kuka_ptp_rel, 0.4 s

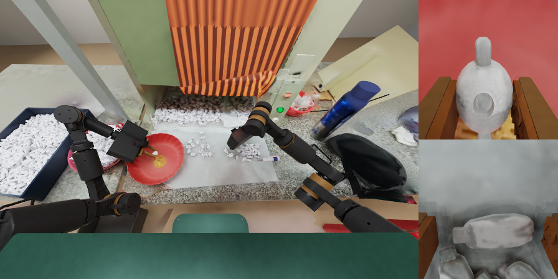R joints 152 -97 36 83 34 -106 -154, 502 -131 19, 14 11 -98, 59 -81 0, 39. L joints -121 -105 86 -116 -45 133 65, 426 237 77, -13 -73 -67, -99 17 1, 18. Base. Head 0 57. Camera 147 2 610, 54 0 -84, 0 -100 -1

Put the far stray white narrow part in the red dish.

R: PTP_REL {A1 0.19, A2 0.97, A3 -1.47, A4 -0.04, A5 1.14, A6 1.23, A7 0.74}
R: GRIP(38.7)
L: GRIP(12.2)
